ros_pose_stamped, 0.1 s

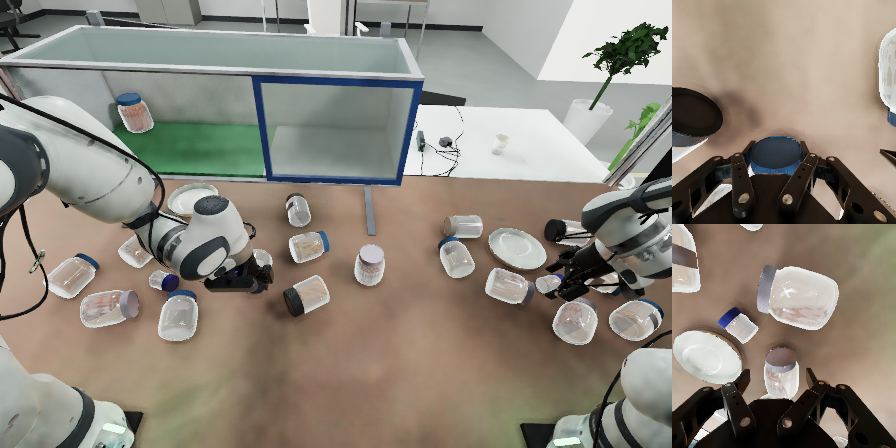R 367 -561 112, 16 29 -94, -91 41 -3, 88. L 379 259 33, 10 -8 -99, 1 100 -8, 73. Camera -144 34 822, 71 -1 -71, 2 -100 3
right_pose: {position: {x: 0.3669, y: -0.5612, z: 0.1123}, orientation: {x: -0.539, y: 0.825, z: 0.077, w: 0.150}}
right_gripper: {position: 0.0878}
left_pose: {position: {x: 0.3790, y: 0.2590, z: 0.0328}, orientation: {x: 0.002, y: 0.998, z: -0.038, w: 0.049}}
left_gripper: {position: 0.0731}

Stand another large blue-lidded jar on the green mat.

left_pose: {position: {x: 0.3790, y: 0.2589, z: 0.0438}, orientation: {x: -0.004, y: 0.998, z: -0.037, w: 0.044}}
left_gripper: {position: 0.0617}
